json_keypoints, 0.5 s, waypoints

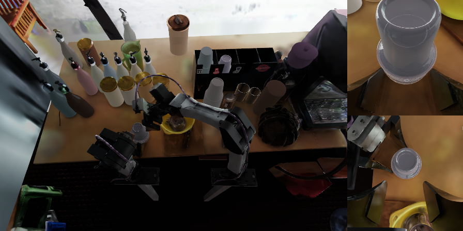R 216 182 153, -11 77 -62, 99 13 -1, 67. L 182 249 20, 86 -44 -27, -46 -89 1, 87. Camera -194 37 986, 48 2 -88, 2 -100 -2
{"right": {"points": [228.8, 89.1, 228.3, 172.6, 176.1, 153.8, 258.6, 187.6, 152.9]}, "left": {"points": [78.9, 302.2, 52.3, 157.0, 201.5, 20.7, 206.0, 296.2, 19.9]}}

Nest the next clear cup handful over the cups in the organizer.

{"right": {"points": [222.6, 140.7, 180.3, 162.3, 226.9, 105.6, 256.3, 239.4, 104.3]}, "left": {"points": [78.9, 302.3, 52.3, 157.0, 201.5, 20.7, 206.1, 296.6, 19.9]}}
